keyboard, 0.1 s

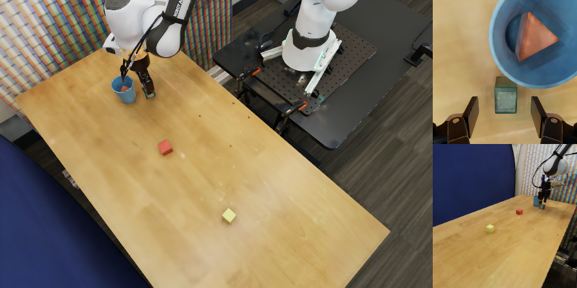R -246 835 655, 0 100 0, -49 0 87, 60. Camera 892, 0 89 45, 100 0 0

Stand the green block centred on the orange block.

-
